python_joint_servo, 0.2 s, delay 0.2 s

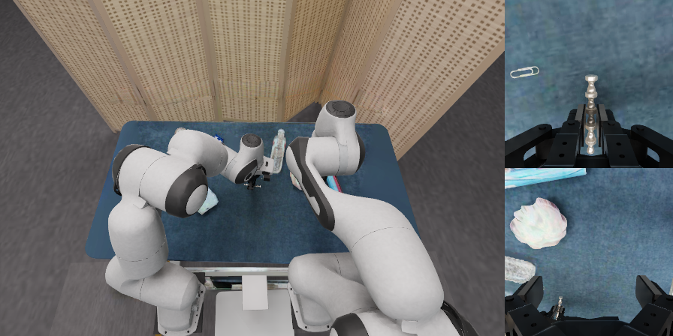R joints 0 -41 1 -153 0 113 44, 334 -245 319, 2 -1 -100, -100 -3 -2, 85. L joints -19 21 -14 -134 8 152 17, 422 -36 47, -3 -1 -100, -98 18 3, 11. Camera -91 -20 1121, 49 -1 -87, -3 -100 0
right.servo_j([-0.002, -0.715, 0.020, -2.663, 0.003, 1.965, 0.771])
right.gripper.move(0.085)
left.servo_j([-0.331, 0.358, -0.237, -2.337, 0.133, 2.657, 0.291])
left.gripper.move(0.011)

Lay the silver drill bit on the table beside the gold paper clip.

left.servo_j([-0.378, 0.423, -0.190, -2.320, 0.193, 2.731, 0.227])
left.gripper.move(0.000)
